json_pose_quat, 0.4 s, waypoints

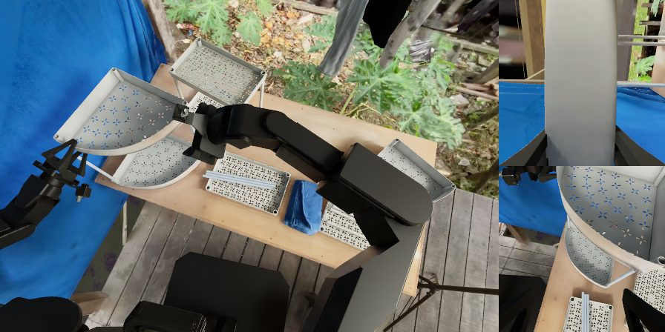R 436 105 437, 1 75 -66, 100 5 6, 78. L 384 418 351, 96 -28 2, 2 -1 -100, 48. Camera 191 -90 1026, 33 8 -94, 21 -98 -1
{"right": {"position": [0.436, 0.105, 0.437], "rotation": [0.279, -0.618, -0.668, -0.306], "gripper": 0.078}, "left": {"position": [0.384, 0.418, 0.351], "rotation": [0.426, -0.421, 0.558, -0.574], "gripper": 0.048}}

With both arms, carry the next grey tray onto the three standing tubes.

{"right": {"position": [0.435, 0.063, 0.439], "rotation": [0.325, -0.636, -0.590, -0.376], "gripper": 0.091}, "left": {"position": [0.374, 0.429, 0.340], "rotation": [0.433, -0.439, 0.557, -0.557], "gripper": 0.004}}
